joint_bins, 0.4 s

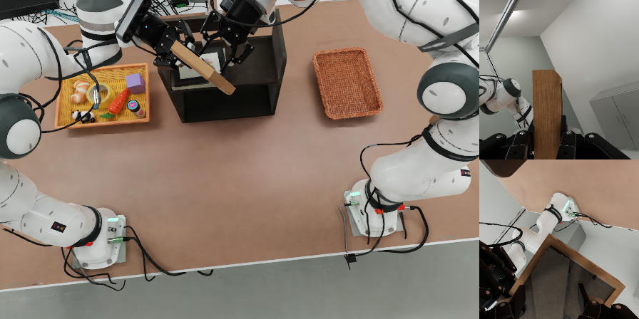R joints -10 16 52 -94 55 96 41, 332 18 489, -63 67 -39, -44 -72 -54, 66. L joints -28 13 3 -105 -86 63 142, 318 67 525, -76 -63 16, -63 66 -41, 29. Camera -145 -13 1113, 30 -2 -95, -11 -99 -1

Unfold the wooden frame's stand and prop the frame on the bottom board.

129 128 130 126 129 132 127 186 128 128 128 128 128 128 128 0
